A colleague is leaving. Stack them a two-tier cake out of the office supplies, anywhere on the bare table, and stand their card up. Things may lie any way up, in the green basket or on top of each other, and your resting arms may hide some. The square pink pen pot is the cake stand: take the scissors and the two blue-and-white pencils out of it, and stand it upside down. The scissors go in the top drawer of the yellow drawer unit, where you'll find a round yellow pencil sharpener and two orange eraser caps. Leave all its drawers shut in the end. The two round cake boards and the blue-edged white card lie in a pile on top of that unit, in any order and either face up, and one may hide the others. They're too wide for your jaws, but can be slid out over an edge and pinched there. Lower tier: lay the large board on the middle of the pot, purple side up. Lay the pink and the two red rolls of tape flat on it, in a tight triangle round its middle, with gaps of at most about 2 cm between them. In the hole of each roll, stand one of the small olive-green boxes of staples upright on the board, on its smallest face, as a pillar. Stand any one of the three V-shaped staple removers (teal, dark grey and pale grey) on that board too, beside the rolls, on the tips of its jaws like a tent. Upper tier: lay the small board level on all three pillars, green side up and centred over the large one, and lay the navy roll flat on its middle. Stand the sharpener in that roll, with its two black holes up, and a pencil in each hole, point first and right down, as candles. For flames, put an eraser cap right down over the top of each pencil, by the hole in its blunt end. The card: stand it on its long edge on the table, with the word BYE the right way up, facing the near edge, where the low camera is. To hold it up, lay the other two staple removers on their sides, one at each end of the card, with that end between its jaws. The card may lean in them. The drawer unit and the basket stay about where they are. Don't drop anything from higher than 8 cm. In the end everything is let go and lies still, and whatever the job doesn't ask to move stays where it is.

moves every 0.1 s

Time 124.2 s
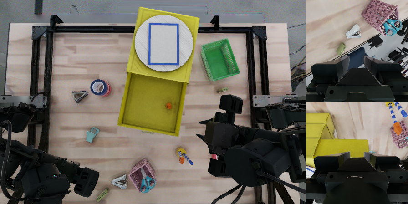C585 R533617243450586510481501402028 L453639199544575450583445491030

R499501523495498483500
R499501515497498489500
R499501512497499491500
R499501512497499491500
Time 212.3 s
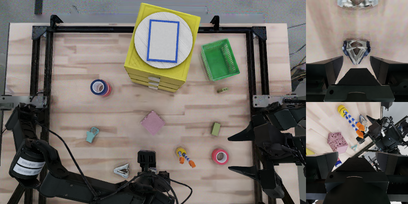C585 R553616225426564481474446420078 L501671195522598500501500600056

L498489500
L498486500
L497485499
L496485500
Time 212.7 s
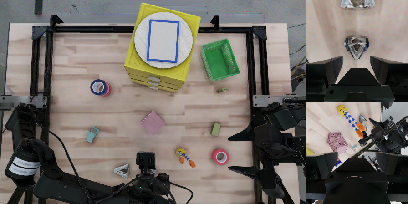C585 R553616225426564481474446420078 L500666195522598500502500600056

L497487500
L498486500500499500523
L499485500500500500523
L500484500500500500515
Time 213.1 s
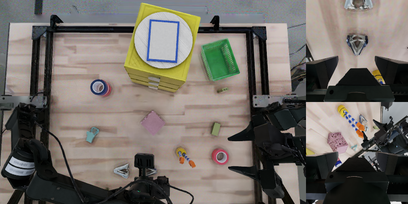C585 R553616225426564481474446420078 L499661194521598500501500600077

L501491500
L500498500
hold
hold
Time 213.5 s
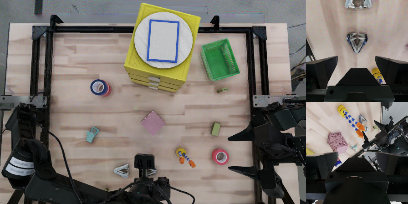C585 R553616225426564481474446420078 L500658195521598500501500600078

hold
hold
L501495507500498500500
L503485528499494500500
L502469554498488500500
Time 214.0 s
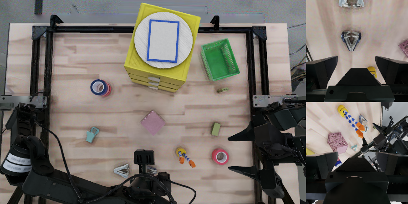C585 R553616225426564481474446420078 L500654202521598500495501600078

L497457579497483500500
L488449593496480500500
L475448599495478500500
L461450597495476500500
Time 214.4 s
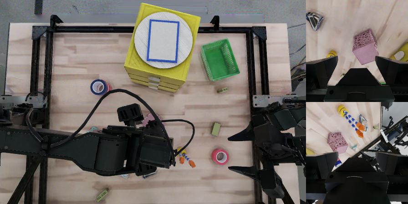C585 R553616225426564481474446420078 L494634239522598501467507594078

L450455589495476499500
L446462574496478499500
L448470557496481499500
L457479538497486499500
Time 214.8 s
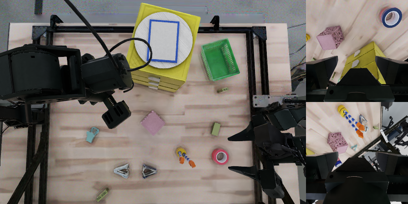C585 R553616225426564481474446420078 L473619266523597502441512580078

L472488521498492499500
L488496508500497500500
L497499501
hold
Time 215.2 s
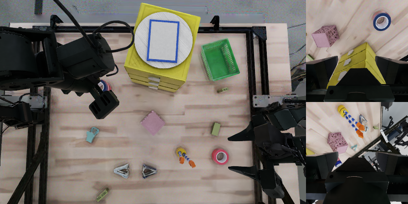C585 R553616225426564481474446420078 L468617269524597502438514577078

hold
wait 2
L508500505497496498500
L527500522490486493500
L547501546481476488500
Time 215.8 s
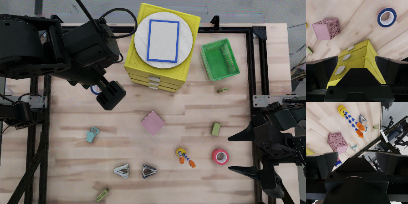C585 R553616225426564481474446420078 L475617276529596497430524567078

L555503568476469484500
L549503581476469482500
L535503578480473484500
L519502555487483489500
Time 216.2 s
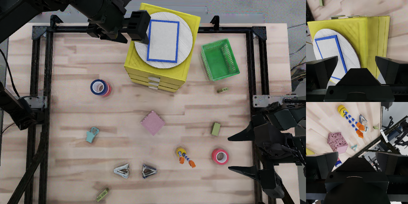C585 R553616225426564481474446420078 L491619306553584487419554524078

L508501522494493495500
L502499504
hold
hold
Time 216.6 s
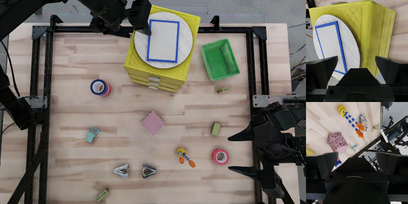C585 R553616225426564481474446420078 L492620309555582487420557519078

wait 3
L502505499
L504509498
L504509498
L502507499
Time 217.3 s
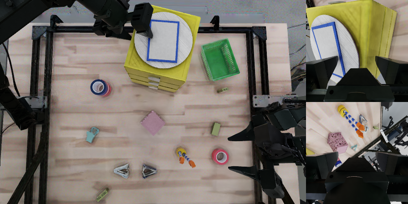C585 R553616225426564481474446420078 L493622308555582487420557519078

L501505499
L500507500
L500506500
L500505500
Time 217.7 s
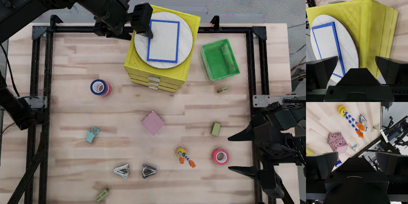C585 R553616225426564481474446420078 L493623308557581487421558520079

L495504501
L490503502
L487504502
L487504503
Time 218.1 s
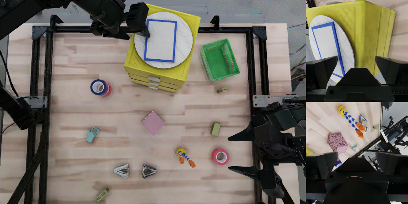C585 R553616225426564481474446420078 L490623309557581487422559520079

L487505504
L487504504
L491505503
L492504502
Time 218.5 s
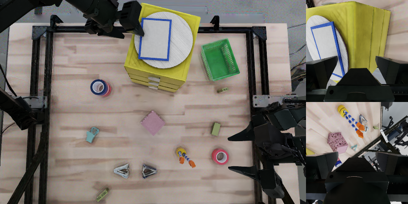C585 R553616225426564481474446420078 L487623310558581487422559520079

L491504502
L491504503
L492504502
L492504502
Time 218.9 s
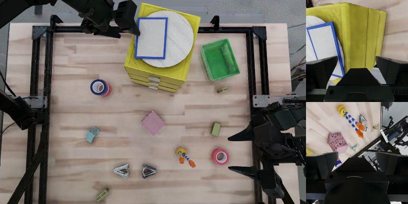C585 R553616225426564481474446420078 L484623311557581486421559519079

L493504501
L495503501
L497502500
L498502501
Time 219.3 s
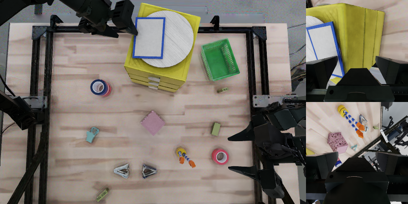C585 R553616225426564481474446420078 L482624311557581486421559519079

L499503500
L499502500
L499497500
L499491500
L499488500
L500488500
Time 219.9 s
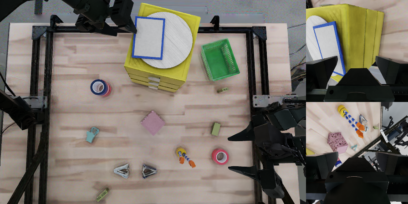C585 R553616225426564481474446420078 L482621311556582487420557519079

L500493500
L500498500
hold
hold
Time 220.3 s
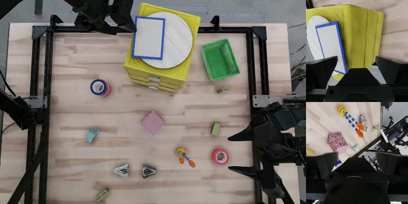C585 R553616225426564481474446420078 L482620311556582486420557519079

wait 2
L505501498
L510502496500500498500
L514502496499500497500
L515502496499500497500
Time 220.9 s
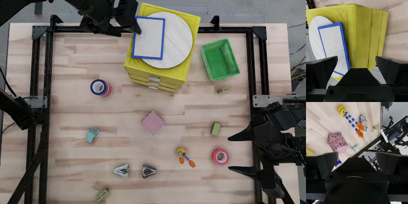C585 R553616225426564481474446420078 L486620310558581486422559519079

L509501497
L508502497500500498500
L510505497
L508506498
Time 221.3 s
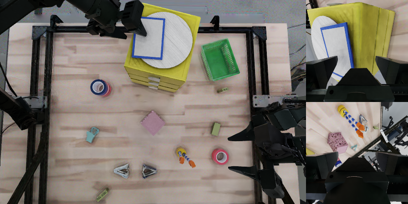C585 R553616225426564481474446420078 L489622309559579486423561519079

L503508499
L500508501
L500506501
L500505500
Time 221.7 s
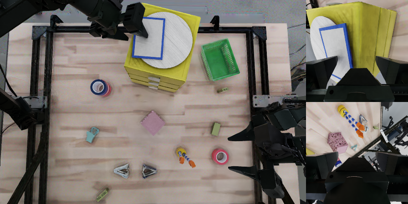C585 R553616225426564481474446420078 L490623309560579486424562519079

L500504500
L496504501
L492504502
L489506503
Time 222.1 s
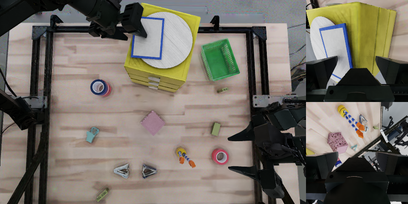C585 R553616225426564481474446420078 L489623309561578486424563519079

L489504504
L493504502
L493504502
L492504502
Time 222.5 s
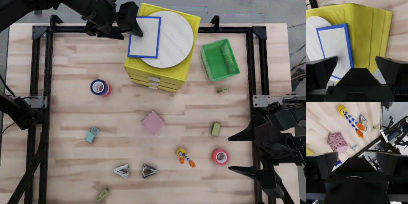C585 R553616225426564481474446420078 L486623310561578486424562519079

L493504502
L493504502
L493504502
L494504502
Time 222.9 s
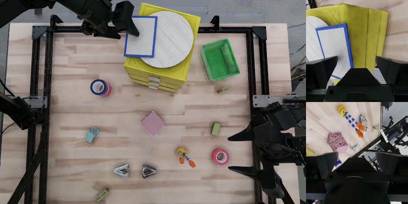C585 R553616225426564481474446420078 L483624310561578486424562519079

L496503501
L498503501
L498503501
L499503500
L499497500
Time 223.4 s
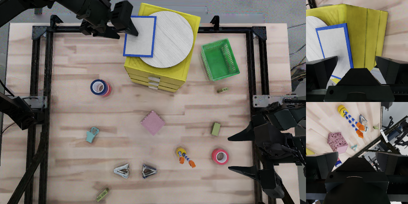C585 R553616225426564481474446420078 L483624310560578486424562519079

L499492500
L499488500
L499488500
L500493501
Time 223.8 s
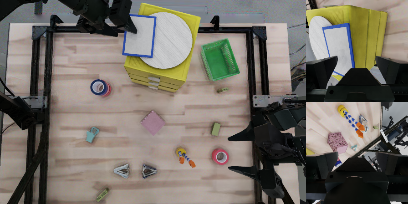C585 R553616225426564481474446420078 L482620311559579486423561519079

hold
hold
hold
hold
L500500500500502498500
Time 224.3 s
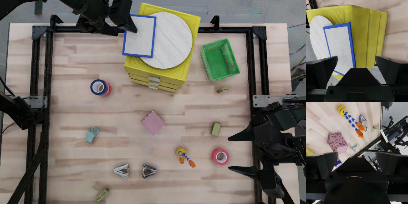C585 R553616225426564481474446420078 L482620311560579486423561519079

L499499503503504495500
L498498505508508491500
L496497506513512488500
L494497506516515485500
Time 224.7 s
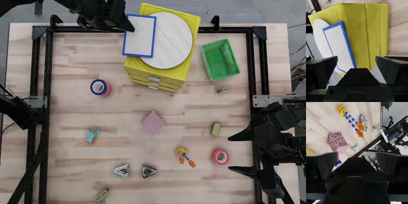C585 R553616225426564481474446420078 L481619313568572487435567536079

L492497506520516483500
L490497505522516482500
L488497503524516483500
L487498501524515484500
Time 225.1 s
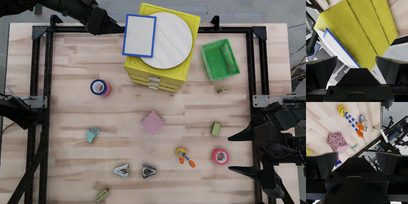C585 R553616225426564481474446420078 L477618314581558491463563568079

L487498500523513486500
L488499498521511488500
L490499498517508491500
L494500498510505494500
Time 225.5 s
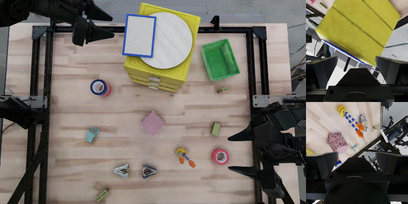C585 R553616225426564481474446420078 L472617314588547493482547586079

L498500499504502497500
hold
hold
hold
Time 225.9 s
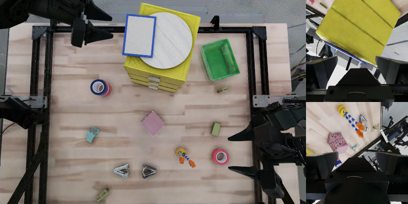C585 R553616225426564481474446420078 L472617314589546493483546587079

hold
L500499501501501500500
L502499502505502499500
L504501505510504496500
L506503507515506494500
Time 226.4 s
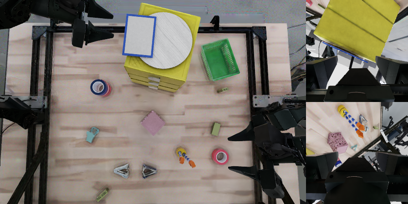C585 R553616225426564481474446420078 L473617315590543494488538592079

L508502509520508493500
L509501509525509492500
L509501510529510491500
L509502510532510490500
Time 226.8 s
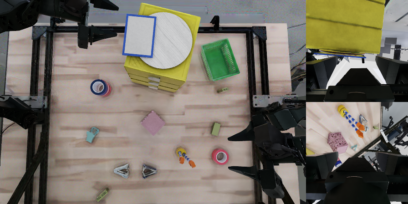C585 R553616225426564481474446420078 L476618319594534496503503600079

L509501509534510489500
L509501508536510488500
L507500507538510488500
L506501505539509489500
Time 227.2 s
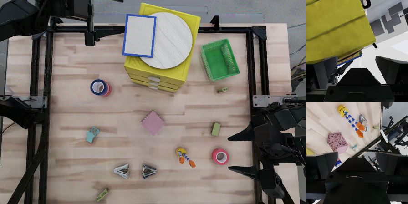C585 R553616225426564481474446420078 L479618322598521496513453587079

L505500503539508489500
L504500501538508489500
L502501500537506490500
L501501498536505490500
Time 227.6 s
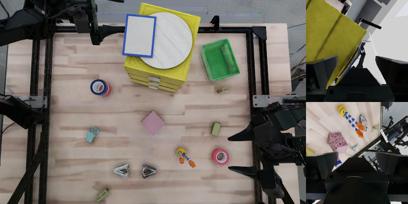C585 R553616225426564481474446420078 L480618322599509494511414549079

L500500497533504491500
L499500497529504492500
L499501497525503493500
L499501496521502494500
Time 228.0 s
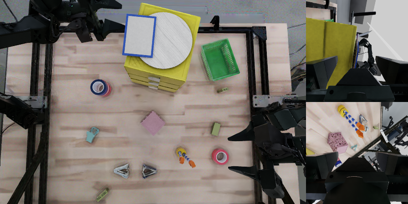C585 R553616225426564481474446420078 L480618321600502491503401511079

L499501497515501496500
L499501498508501498500
L500501500503500499500
hold
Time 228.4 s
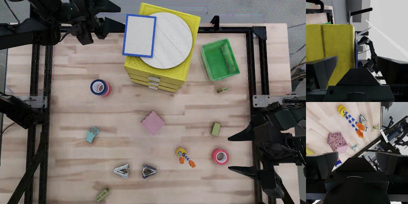C585 R553616225426564481474446420078 L480618320600500490500400500079

hold
hold
hold
L505500499500500500460
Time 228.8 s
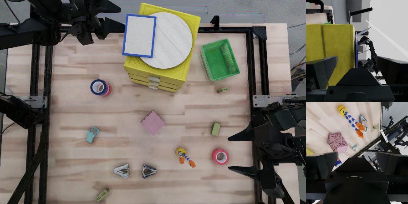C585 R553616225426564481474446420078 L480618320600500490500400500074

L509500499500500500460
L512499498500500500467
L513499499500500500486
L512499499500500500495
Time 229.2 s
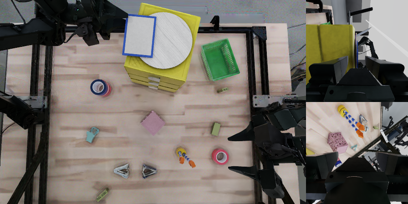C585 R553616225426564481474446420078 L485618320600500491500400500035

L511500499
L506500499
L503499500
L501499500500500500466
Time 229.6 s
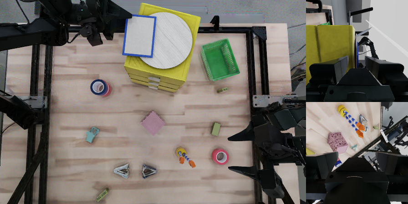C585 R553616225426564481474446420078 L487618320600500491500400500028

L500500499500500500466
L500500500500500500478
hold
hold
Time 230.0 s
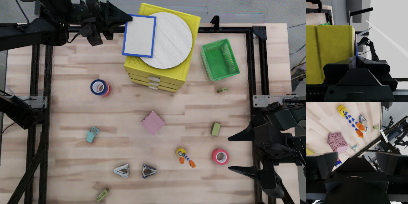C585 R553616225426564481474446420078 L487618320600500491500400500003

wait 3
L500494500
L500488499
L500484499
L500485499
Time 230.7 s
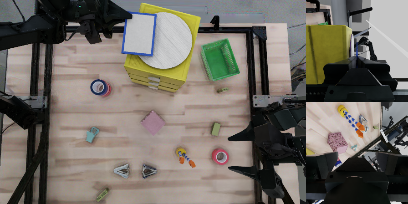C585 R553616225426564481474446420078 L487614320600500491500400501003

L499486500
L500486500
L500484500
L500483499
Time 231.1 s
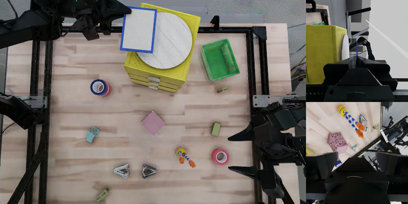C585 R553616225426564481474446420078 L487608320600500491500400501003

L499484499
L500489499
L500489500
L500486500
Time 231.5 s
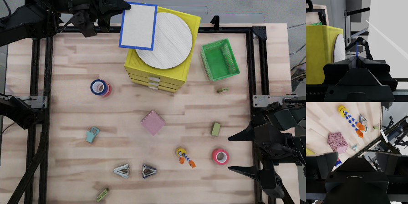C585 R553616225426564481474446420078 L487604320600500491500400501003

L499483500
L499484499
L500485499
L500489499
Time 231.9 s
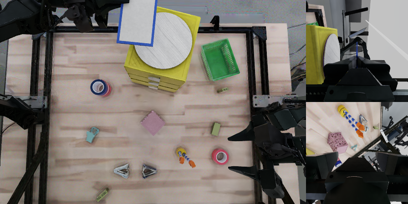C585 R553616225426564481474446420078 L487598320600500491500400501003

L500488500
L500487499
L500485499
L500484499
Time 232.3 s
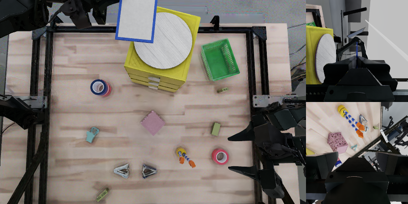C585 R553616225426564481474446420078 L487593320600500491500400501003

L500484500
L500490500
L500490499
L499486499
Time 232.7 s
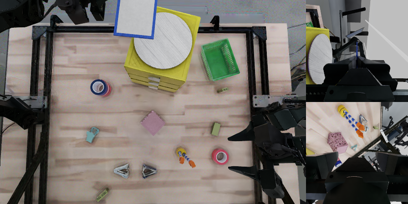C585 R553616225426564481474446420078 L487588320600500491500400501003

L499483499
L499484500
L500484499
L500489499
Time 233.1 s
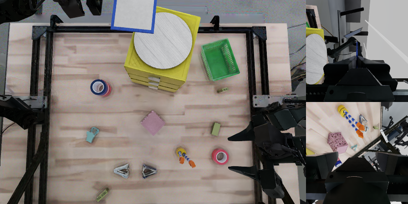C585 R553616225426564481474446420078 L487582320600500491500400501003

L500490500
L500488500
L500484499
L500489499
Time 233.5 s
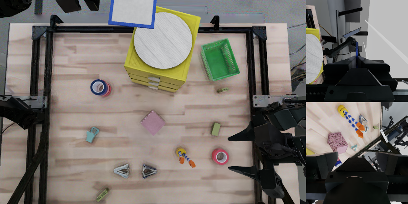C585 R553616225426564481474446420078 L487578320600500491500400501003

L500494499
hold
hold
hold
L502501497498500501498
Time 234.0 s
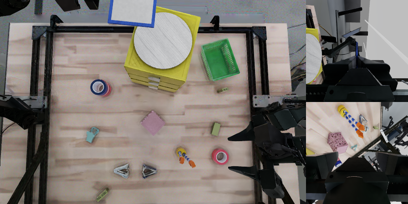C585 R553616225426564481474446420078 L487577320600500491501400501003

L510505487492501503498
L519513474483503507498
L527520459476504511498
L530527446471504516498
